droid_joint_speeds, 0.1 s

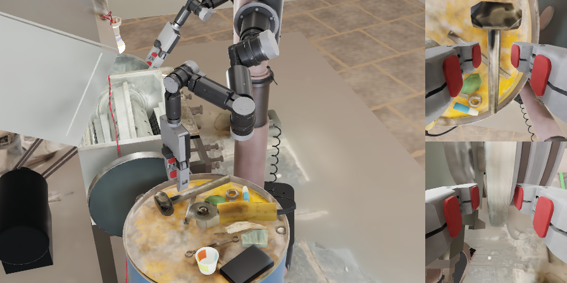R joints -77 58 -144 102 9 -55 -144, 558 -324 7, 54 21 -82, 36 -93 0, 62. L joints -62 -20 61 -126 -76 99 -63, 237 606 99, 0 -1 -100, 58 -81 0, 55. Torso joints 207. Base. Head 14 58. Camera -57 1996 1378, 9 -79 -61, -99 -12 0

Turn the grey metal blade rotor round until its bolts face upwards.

[-0.22, -0.02, 0.04, 0.00, -0.16, 0.16, 0.02, 0.41, 0.00, 0.00, 0.00, 0.00, 0.00, 0.00, 0.00, 0.48, 0.000, 0.000, 0.000, 0.00, 0.00, 0.00]
